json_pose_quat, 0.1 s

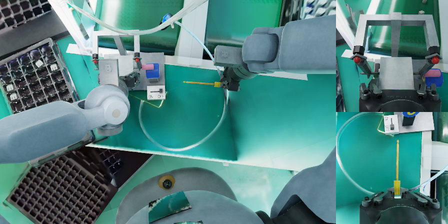R 362 -259 104, 6 16 -99, 91 -41 -1, 13. L 487 13 121, 49 -15 -86, -30 -95 0, 72. Camera 154 -17 1129, 17 -6 -98, -33 -94 0
{"right": {"position": [0.362, -0.259, 0.104], "rotation": [0.049, -0.836, -0.543, -0.068], "gripper": 0.013}, "left": {"position": [0.487, 0.013, 0.121], "rotation": [0.040, 0.953, -0.145, 0.264], "gripper": 0.072}}

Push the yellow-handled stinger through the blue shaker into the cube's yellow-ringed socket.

{"right": {"position": [0.384, -0.249, 0.103], "rotation": [0.049, -0.827, -0.555, -0.069], "gripper": 0.000}, "left": {"gripper": 0.060}}
